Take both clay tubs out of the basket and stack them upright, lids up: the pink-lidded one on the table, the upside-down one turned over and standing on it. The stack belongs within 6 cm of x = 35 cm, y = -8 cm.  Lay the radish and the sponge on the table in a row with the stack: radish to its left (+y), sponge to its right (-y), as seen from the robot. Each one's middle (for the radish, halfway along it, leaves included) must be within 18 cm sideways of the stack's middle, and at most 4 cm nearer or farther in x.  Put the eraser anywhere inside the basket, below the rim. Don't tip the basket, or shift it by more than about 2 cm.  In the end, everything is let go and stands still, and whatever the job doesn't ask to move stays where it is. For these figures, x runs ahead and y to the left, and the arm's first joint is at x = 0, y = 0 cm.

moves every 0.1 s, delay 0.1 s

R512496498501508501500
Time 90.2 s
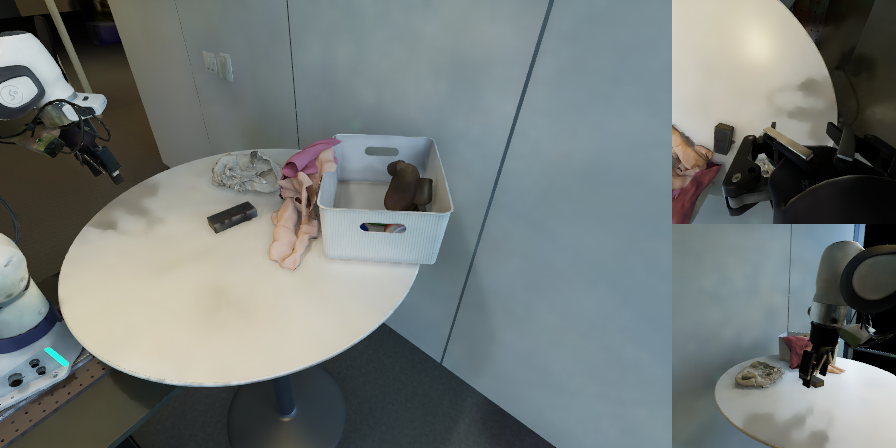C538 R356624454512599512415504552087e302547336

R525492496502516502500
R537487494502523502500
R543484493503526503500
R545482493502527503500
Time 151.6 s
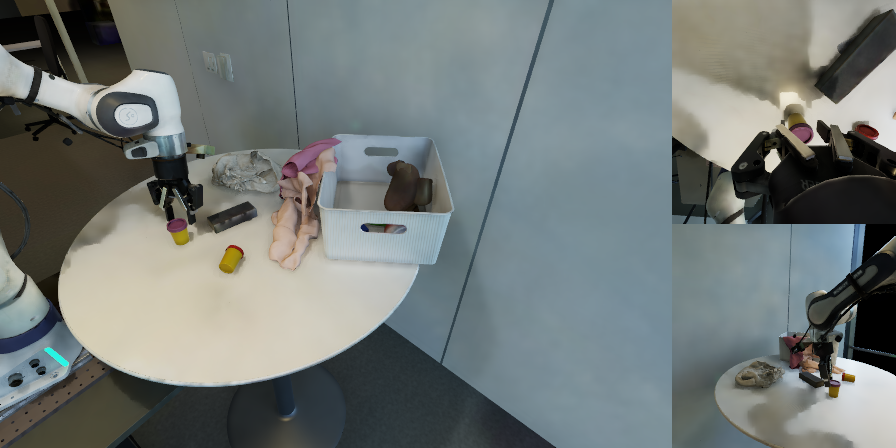C538 R402643436500598478596494474063e324531371

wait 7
R500481498
R501461498
R512456490499500501500
R522458482499499501500
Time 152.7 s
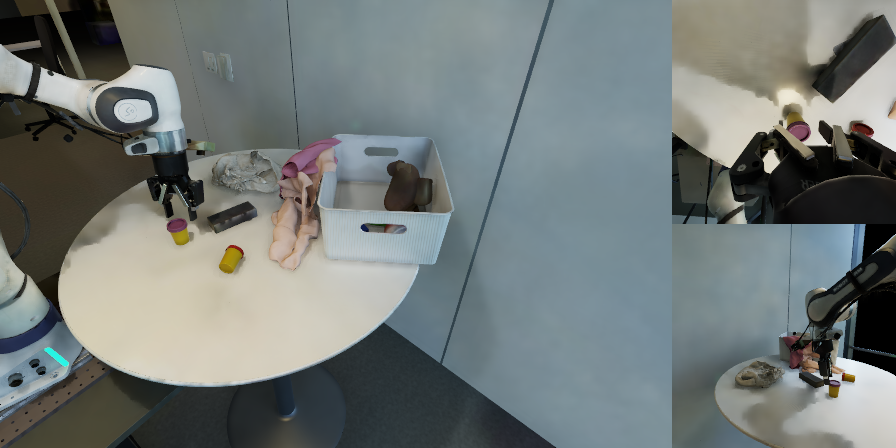C538 R403639436500598478596494474065e323531371

R520472482
R526484477498499502500e503499506
R531492474497498502500e509499510
R534495473496498502500
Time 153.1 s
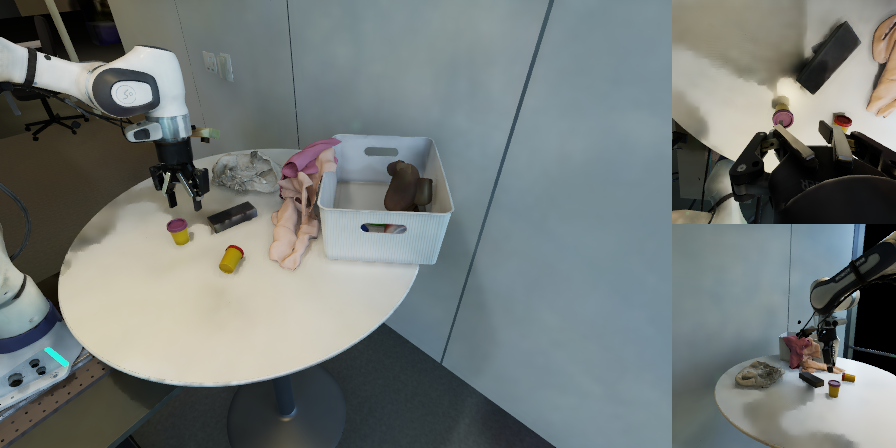C538 R410631432500598480597495475065e322531371

R538496473496497502500
R541497473495497502500
R541497474495497502500
R542497474495498502500
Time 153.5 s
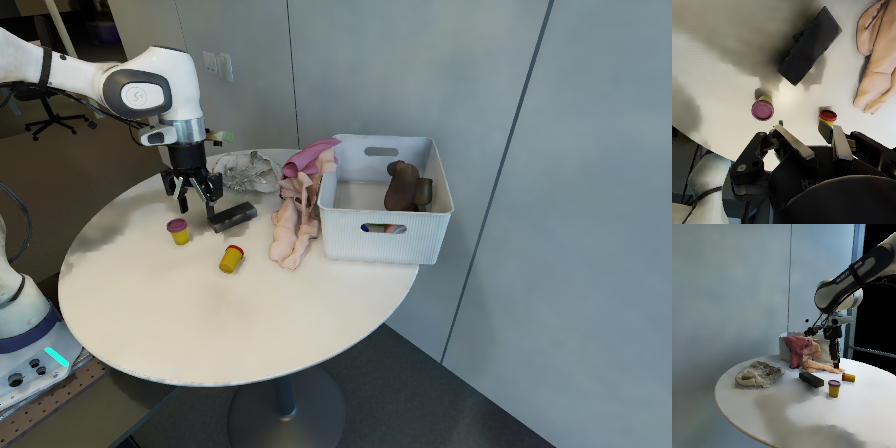C538 R420630425499598479597496477065e325531373

R540497475495498502500
R536497477496498502500
R531498480496498502500
R521498485496498502500
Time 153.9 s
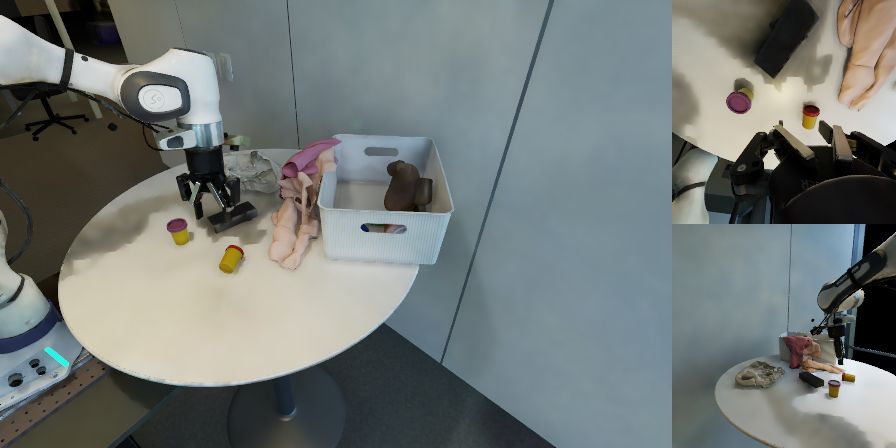C538 R430630419498598478598497479065e331531376

R516502488495498502500
R513505489495498501500
R511506489495499501500
R511506489496499501500
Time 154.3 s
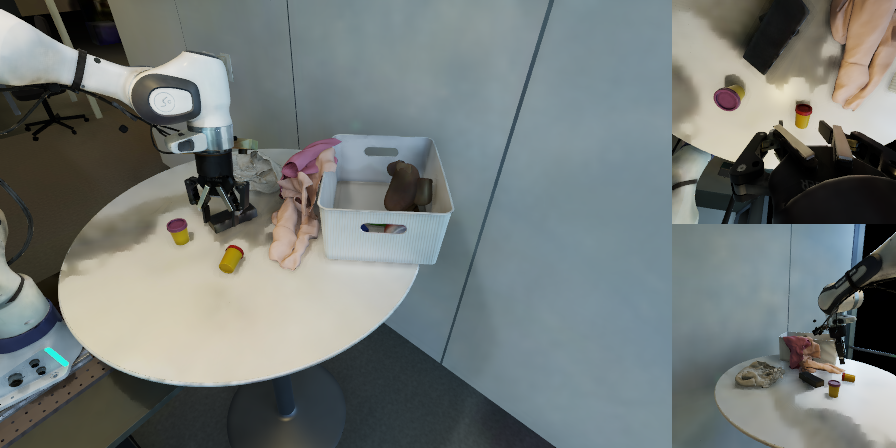C538 R435631417497597477598498481065e335531377

R512506489496499501500
R512506490497499500500
R513506490497499500500
R513506491497499499500
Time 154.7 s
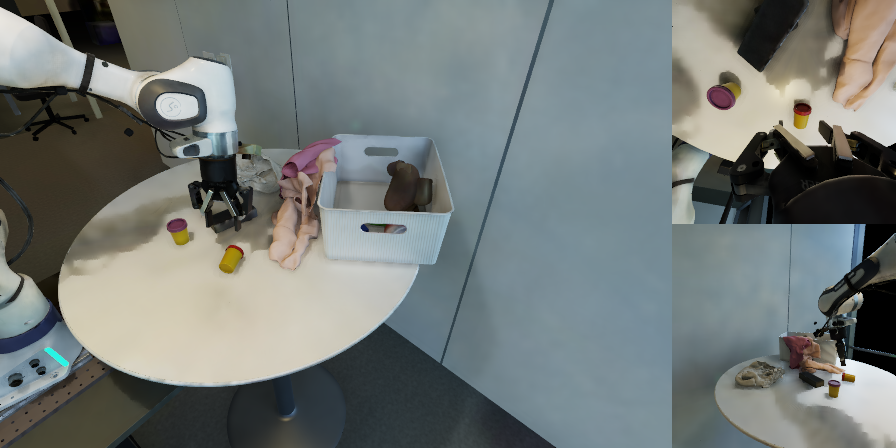C538 R436633415495597476598500481065e337531378

R511504492497499499500
R509502494497499499500
R508500495497499499500
R508499495497499498500
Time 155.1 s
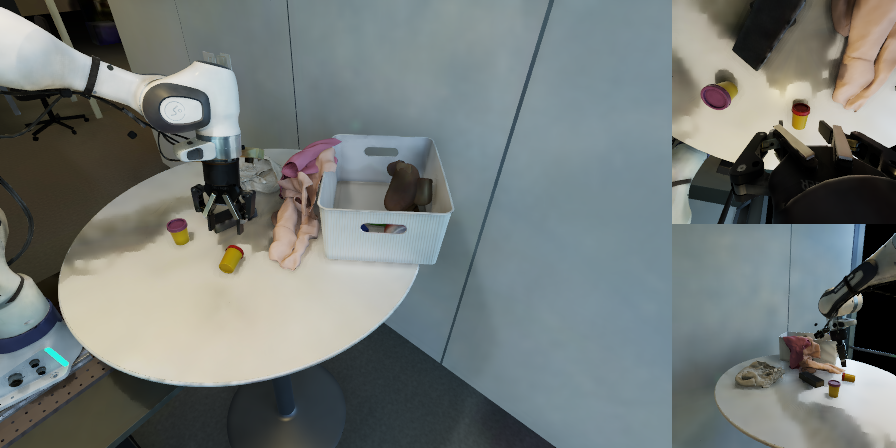C538 R437634414495597476598501481065e339531379

R507499495497499498500
R507499495498499499500
R506499495
R506499495
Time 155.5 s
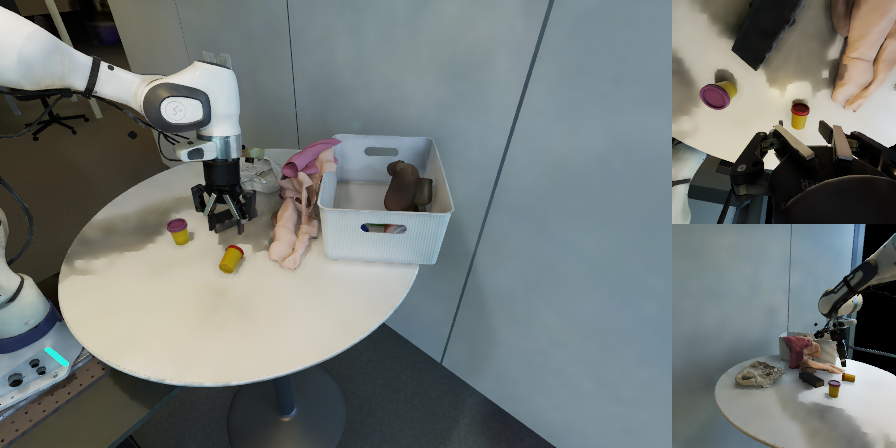C538 R437634414495597476598500482065e339531379

R506500495
R506500495
R506500495
R506500495
R506500495
R505500496
R504500498
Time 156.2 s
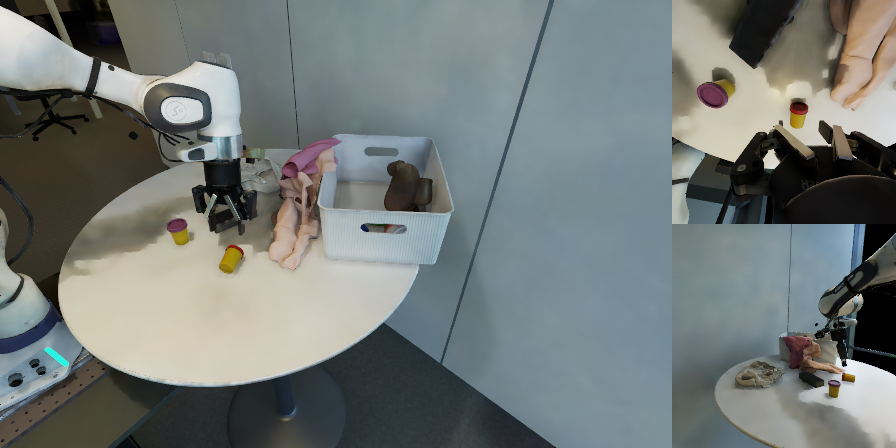C538 R438634413495597475598500482065e339531379

R502500500
hold
hold
hold
hold
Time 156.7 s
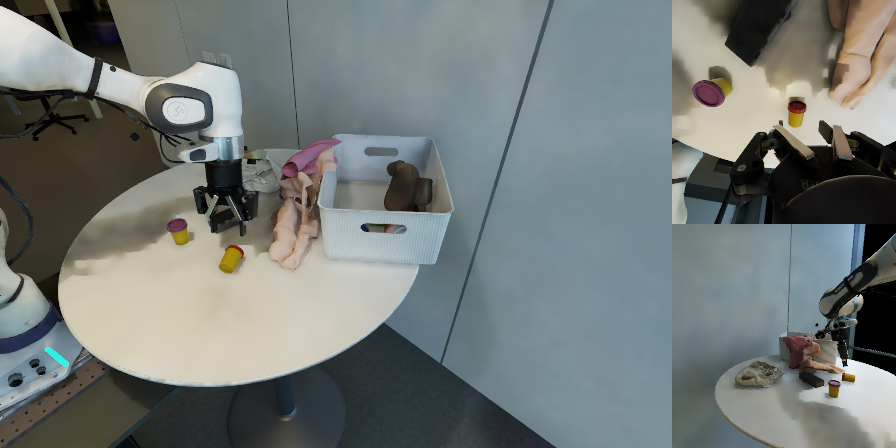C538 R439634413496597474598500482065e340531379

hold
hold
hold
hold
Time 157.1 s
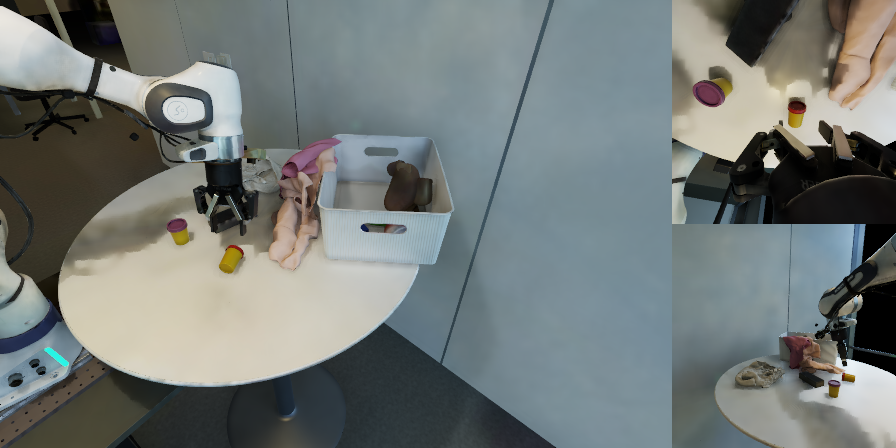C538 R439634413496597474598499483065e340531379

hold
R499511495
R497522490
R496530487
R494533486
R494526489
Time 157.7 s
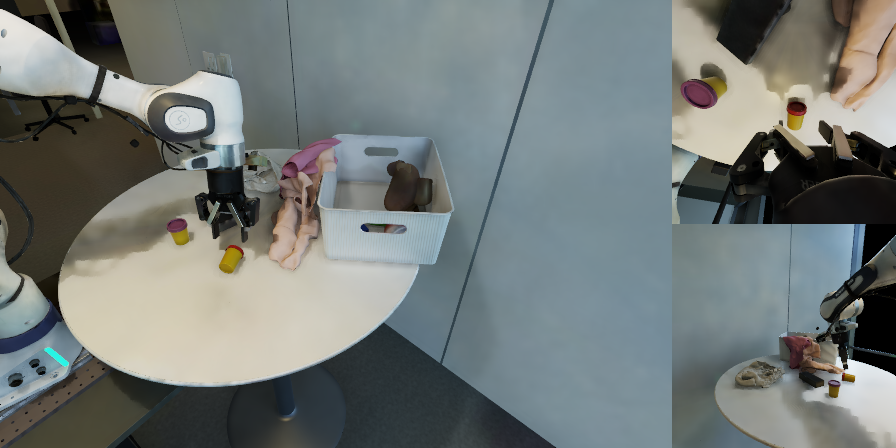C538 R439639411496597474598499483065e341531379

R494521491
R495517492
R495515493
R496512494
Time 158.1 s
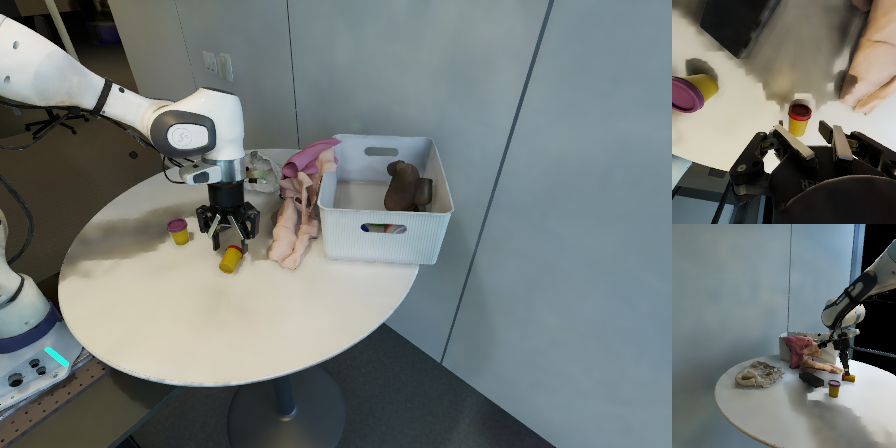C538 R439645409496596474599500483065e342531380

R496511494
R496510494
R496511493
R496512493
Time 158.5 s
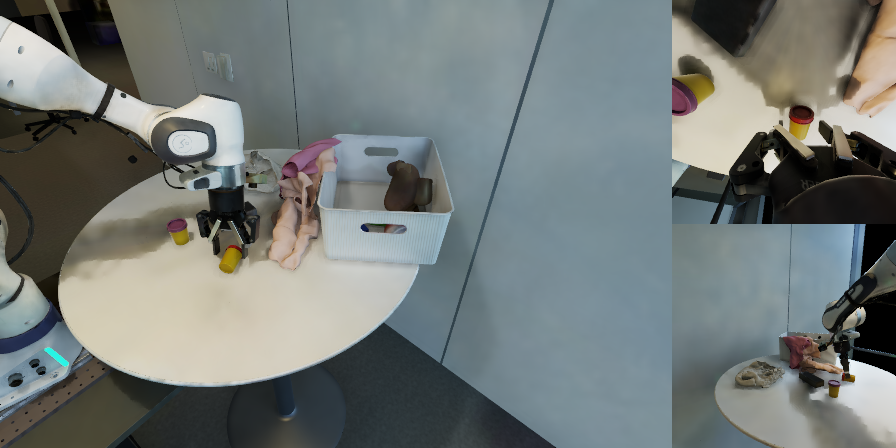C538 R439648409496596474599500483065e343532380

R496512493
R496509493
R497506494
R497504495
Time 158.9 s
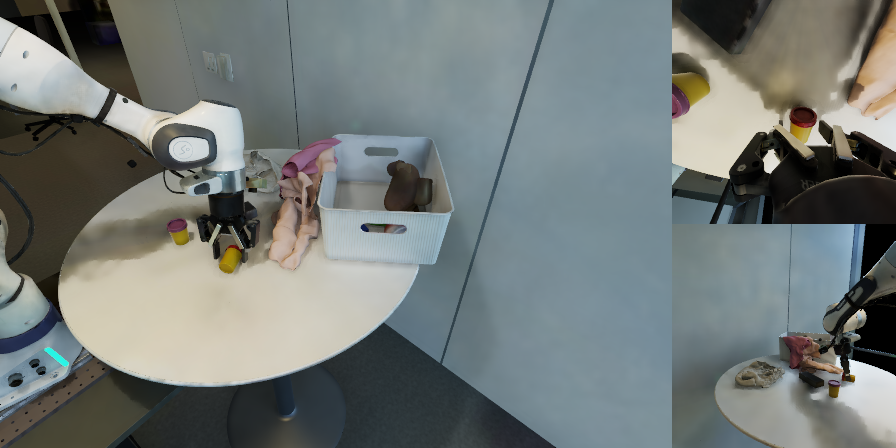C538 R438651408496596474599500484065e344532381

R497502495
R497502495500501499460
R497502495500501499460
R496502496500501499460
